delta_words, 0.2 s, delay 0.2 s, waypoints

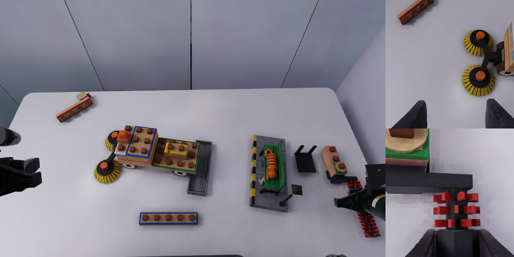R 462 666 220, 22 85 48, 97 -24 -2, 30. L -331 427 202, 4 72 70, 100 -2 -4, 46. Camera 704, 0 83 55, 100 0 0

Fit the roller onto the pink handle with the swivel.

R left 2 down 1 tipleft 1 close 30 L left 1 down 1 tipaway 0 open 1
